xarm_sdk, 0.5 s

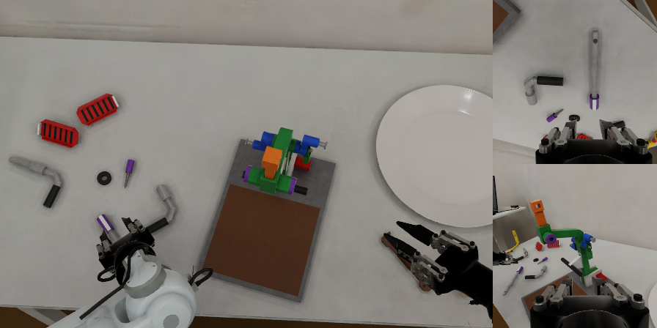R 417 -209 220, 59 72 -36, 72 -67 -16, 32. L 435 262 77, 58 44 -69, -64 77 -5, 37. Camera 113 -1 1092, 42 3 -91, 8 -100 0
right.set_servo_cartesian([416.8, -209.4, 219.6, -155.6, -66.5, 24.4])
right.set_gripper_position(306)
left.set_servo_cartesian([434.8, 262.4, 77.4, -176.1, 46.4, -137.4])
left.set_gripper_position(356)

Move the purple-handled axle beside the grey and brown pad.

right.set_servo_cartesian([416.6, -209.4, 219.3, -155.6, -66.5, 24.4])
right.set_gripper_position(315)
left.set_servo_cartesian([425.6, 266.7, 75.6, -180.2, 47.0, -137.2])
left.set_gripper_position(359)
